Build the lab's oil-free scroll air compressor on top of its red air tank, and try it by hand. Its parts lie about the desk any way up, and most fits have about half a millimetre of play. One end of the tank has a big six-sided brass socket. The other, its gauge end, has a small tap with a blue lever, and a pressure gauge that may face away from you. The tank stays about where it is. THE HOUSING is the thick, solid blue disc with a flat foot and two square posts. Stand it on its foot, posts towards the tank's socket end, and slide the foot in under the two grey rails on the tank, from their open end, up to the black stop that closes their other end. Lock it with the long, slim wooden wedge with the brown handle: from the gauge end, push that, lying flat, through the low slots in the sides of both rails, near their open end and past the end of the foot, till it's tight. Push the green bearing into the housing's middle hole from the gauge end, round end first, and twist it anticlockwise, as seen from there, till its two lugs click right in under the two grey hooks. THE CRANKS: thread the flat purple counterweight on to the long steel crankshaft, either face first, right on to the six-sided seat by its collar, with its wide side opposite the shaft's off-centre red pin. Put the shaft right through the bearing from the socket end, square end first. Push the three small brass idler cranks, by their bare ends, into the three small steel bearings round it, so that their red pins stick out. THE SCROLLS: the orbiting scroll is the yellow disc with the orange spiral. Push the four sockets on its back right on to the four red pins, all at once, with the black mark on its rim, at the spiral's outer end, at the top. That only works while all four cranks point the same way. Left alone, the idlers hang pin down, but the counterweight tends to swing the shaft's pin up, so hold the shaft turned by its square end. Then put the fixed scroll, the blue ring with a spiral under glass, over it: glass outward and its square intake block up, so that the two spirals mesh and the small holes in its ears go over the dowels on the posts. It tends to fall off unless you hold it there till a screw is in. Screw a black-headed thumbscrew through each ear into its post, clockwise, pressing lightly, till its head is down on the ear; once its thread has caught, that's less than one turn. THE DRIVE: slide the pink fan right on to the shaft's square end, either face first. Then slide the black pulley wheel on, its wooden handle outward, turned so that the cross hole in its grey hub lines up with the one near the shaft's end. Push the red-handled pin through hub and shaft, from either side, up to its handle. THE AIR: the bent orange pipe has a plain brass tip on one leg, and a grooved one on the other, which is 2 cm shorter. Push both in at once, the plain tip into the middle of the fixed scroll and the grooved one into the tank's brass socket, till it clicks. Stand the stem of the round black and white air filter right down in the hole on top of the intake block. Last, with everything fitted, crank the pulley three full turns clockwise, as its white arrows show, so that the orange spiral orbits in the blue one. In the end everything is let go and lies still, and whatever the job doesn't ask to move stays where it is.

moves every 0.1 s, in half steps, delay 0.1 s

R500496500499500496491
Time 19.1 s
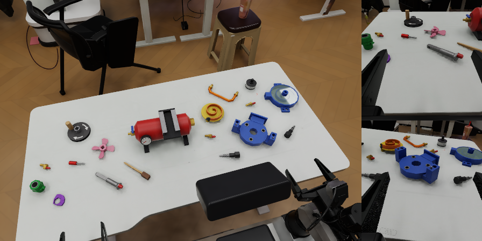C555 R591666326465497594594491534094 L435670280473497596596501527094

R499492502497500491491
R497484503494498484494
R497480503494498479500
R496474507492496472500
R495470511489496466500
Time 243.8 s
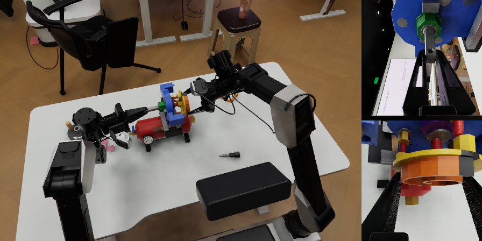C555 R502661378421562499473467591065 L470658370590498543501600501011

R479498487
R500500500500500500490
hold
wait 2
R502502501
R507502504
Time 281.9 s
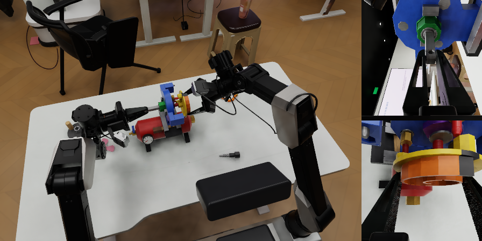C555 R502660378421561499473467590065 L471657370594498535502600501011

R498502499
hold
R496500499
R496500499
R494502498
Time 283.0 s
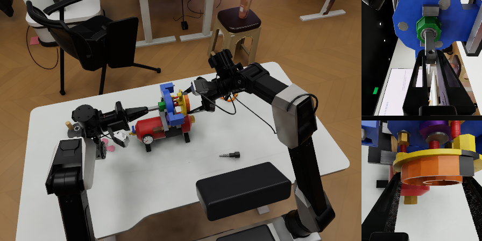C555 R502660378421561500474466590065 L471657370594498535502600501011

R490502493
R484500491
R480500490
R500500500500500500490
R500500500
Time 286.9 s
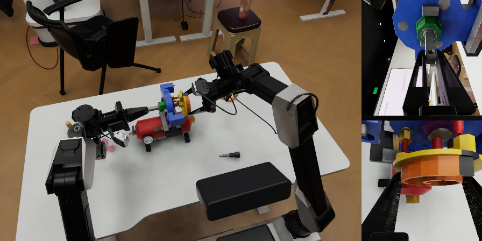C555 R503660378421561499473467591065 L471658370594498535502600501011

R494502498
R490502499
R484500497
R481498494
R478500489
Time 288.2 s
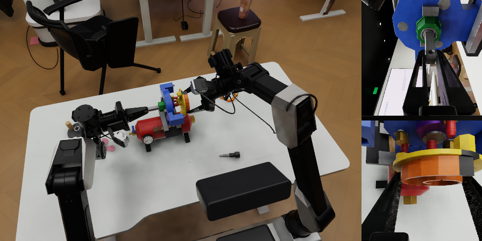C555 R502660379421561501475467591065 L471658370594498535502600501011

R503502503
R503498503
R503498503
R503498503
R503498503
R503500503
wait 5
R500502500
R498504499
R499504496499498502490
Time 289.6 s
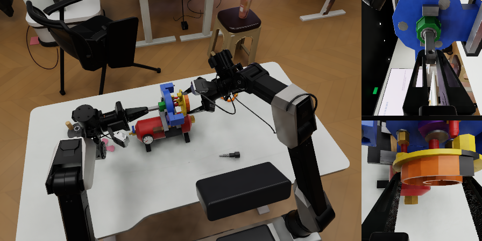C555 R502660378421561500474467591065 L471658370594498535502600501011

R500504492499496502490
R502502494
hold
hold
hold
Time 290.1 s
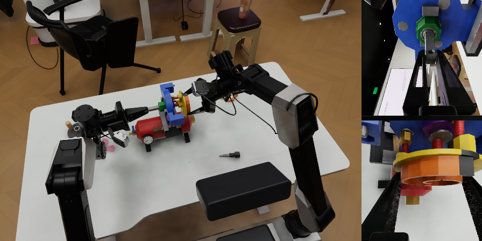C555 R502661378421561499473467590065 L471658370594498535502600501011

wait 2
R498502499
R497502497
R497502497
R496500499
R496498499
R496498499
hold
R496500499
R496502499
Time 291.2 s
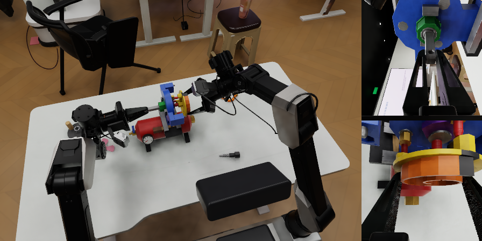C555 R502660378420560499474466590065 L471658370594498535502600501011

R495502496
R495500496
R495500496
R493500496
R491498495
R489498495
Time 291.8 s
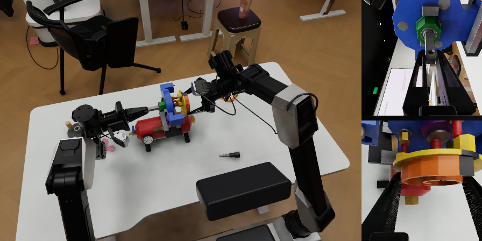C555 R502661378421561500474466591065 L471658370594498535502600501011

R488498492
R484498491
R480498490
R500500500500500500490
R500500500
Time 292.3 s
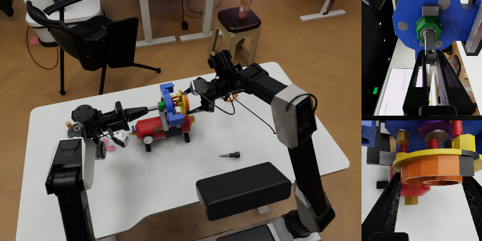C555 R502660379421561501475467591065 L470658370594498535502600501011

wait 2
R502500501
R508500502
R508500502
R506502502
R503502503
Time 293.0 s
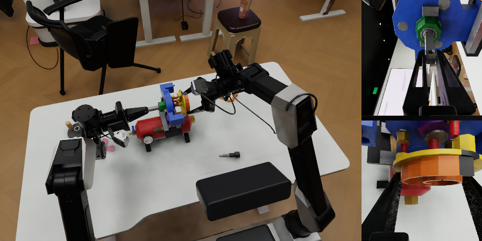C555 R502661378421561500475467591065 L471658370594498535502600501011

R503502503
R503502503
R503500503
R503500503
R503500503
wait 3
R500500500
R501500498
R501498496500498500490
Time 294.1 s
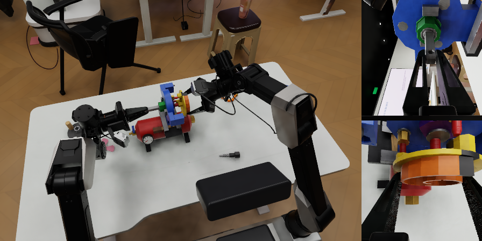C555 R502661378421561500474467591065 L471658370594498535502600501011

R502496494501496502490
R502498494
hold
hold
hold
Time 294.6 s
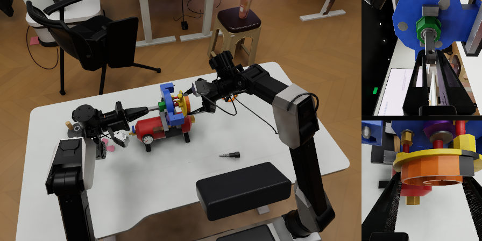C555 R503660377420560499473467590065 L471658370594498535502600501011

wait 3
R498500501
R498500501
R498502501
R496502501
R496502501
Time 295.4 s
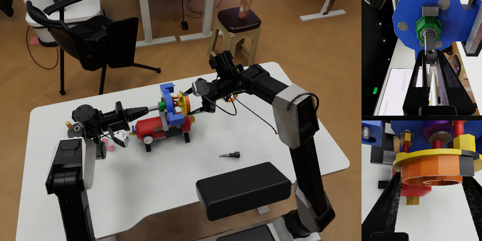C555 R503660378420560499473466590065 L471658370594498535502600501011

R496502499
hold
R496502499
R496504501
R496502501
R494502498
R495502496
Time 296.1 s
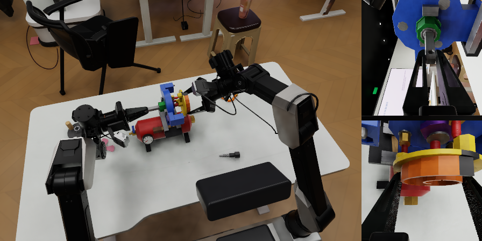C555 R502660378420560499474466590065 L471658370594498535502600501011

R493502496
R491502495
R489500495
R487500494
R484500491
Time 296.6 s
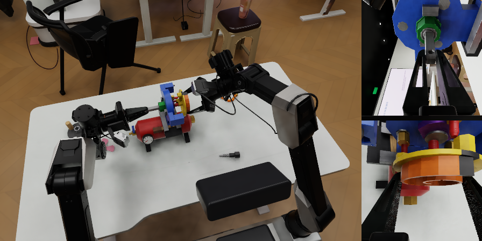C555 R502660379420561500475466591065 L471658370594498535502600501011

R481500488
R500500500500500500490
R500500500
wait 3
R504500499
R510500503
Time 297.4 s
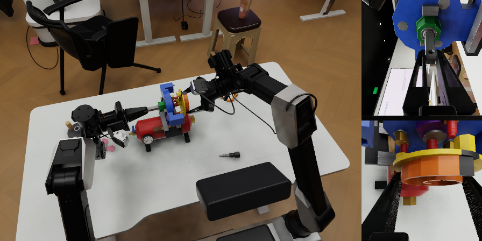C555 R502660379421561501475466591065 L470658370594498535502600501011

R513500504
R511498505
R507498504
R507498504
R507498504
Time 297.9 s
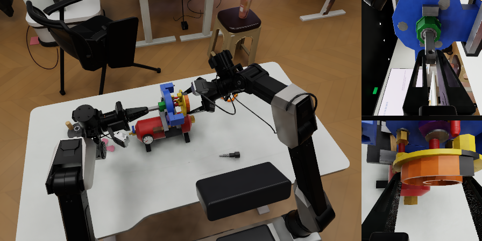C555 R502661379420561500474466591065 L471658370594498535502600501011

R507498504
R507498504
R506500502
hold
hold
hold
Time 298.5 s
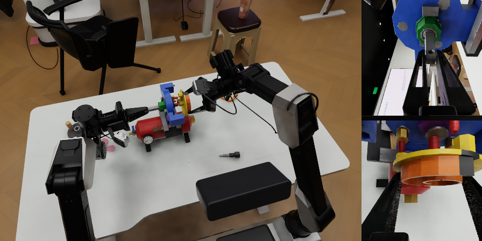C555 R503660379420561500474467591065 L471658370594498535502600501011

hold
R499500498508500502490
R498500493513498504490
R497500489517496505490
R497500489517496505490
R497500491512498503490
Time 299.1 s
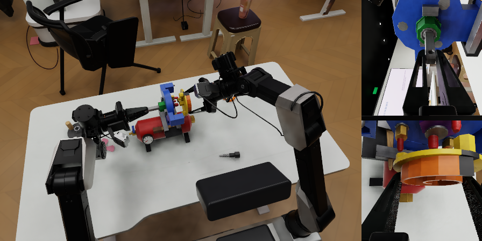C555 R503660379419558505475457587065 L471658370594498535502600501011

R498500493
R497500495
R497500497
R497500497
R497500497
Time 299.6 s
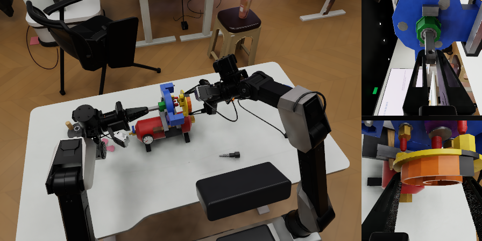C555 R504660378418557507475454585065 L471658370594498535502600501011

R497500497
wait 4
R498500499
R496500499
R492500498
R492500498
R490500499
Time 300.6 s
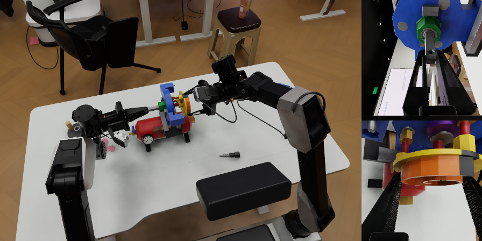C555 R502660377418557506474454585065 L471658370594498535502600501011

R486500498
R482498497
R483500495
R487498496
R492500498
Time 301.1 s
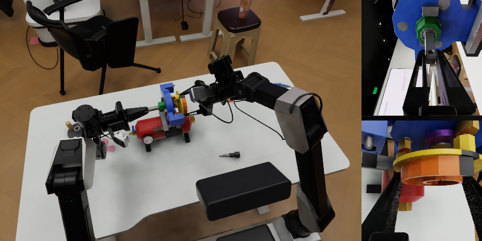C555 R500660377418557507475454585065 L471658370594498535502600501011

R492500498
R494500498
R492500498
R490500497
R490498497
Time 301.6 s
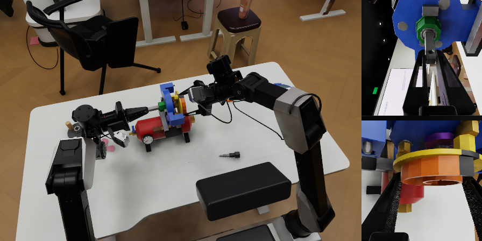C555 R499660377418557507475454585065 L471658370594498535502600501011

R492498498
R493498496
R493498496
R492498498
R493498496
R493498496
R500500500500500500490
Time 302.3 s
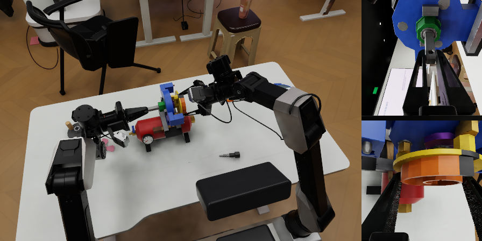C555 R499660377419558507475454585065 L471658370594498535502600501011

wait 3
R500500500500500500522 L500500500500502500520
R500500500500500500522 L500500500500502500520
R500500500500500500519 L498500501500500500516
R504504501 L498502501
R504504501
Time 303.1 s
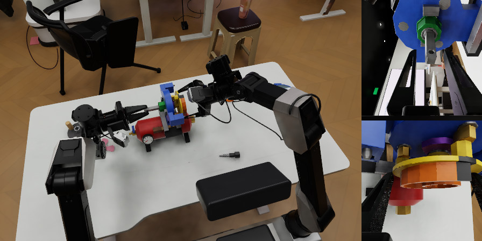C555 R498659377418557507475453585086 L471657370594498535502600502030

R504504501
R504502501
R504502501
R503502503
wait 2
R513494498 L495500496
R524486497 L487500494
R544470499 L479500492
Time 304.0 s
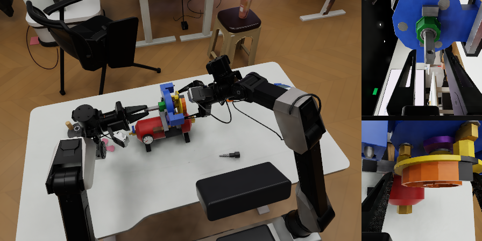C555 R500659376419558506475455585086 L470658370594498534502600501030

R558458501 L475500493
R565478521513506491500 L471500491
R563504542522510483500 L468500488
R547516537517510484500 L474500490
R545524538515510484500 L471496491498496499500
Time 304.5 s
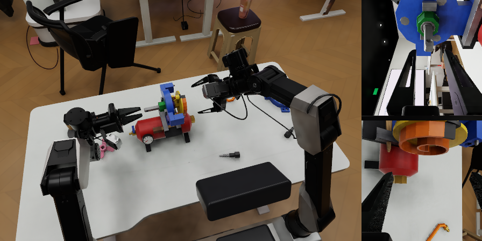C555 R513656381424562516474448581086 L464658368594498534502600501030

R550528542519508478500 L468492488498494499500
R542520535515508484500 L471492491500494500500
R544520536514508481500 L469484491498490499500
R551526540518508476500 L464482487497486497500
R544520536514508481500 L470482489499488498500
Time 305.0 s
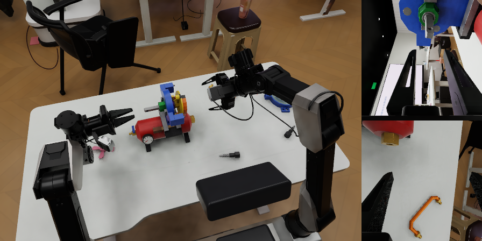C555 R522662389435570529469441575086 L458657366592498539503600499030

R546520535514506481500 L468482488498486499500
R553524539516506475500 L468482488496484499500
R545522532512508481500 L474482488498486499500
R547522531510506480500 L472484488499486498500
R557526534514506473500 L472484488497484497500
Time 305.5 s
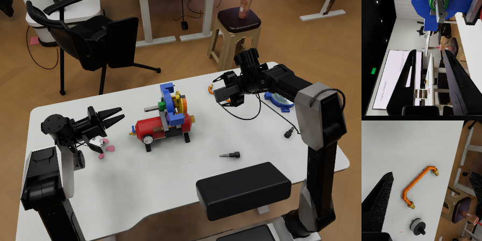C555 R534667397451577541461439569086 L451653363587497550505600496030

R550520529511506478500 L474486488496488499500
R550520527509506478500 L477484485498488499500
R560520530512506472500 L474486484496484499500
R549518525508504479500 L477490485498486499500
R552520522506504479500 L477488485498486499500
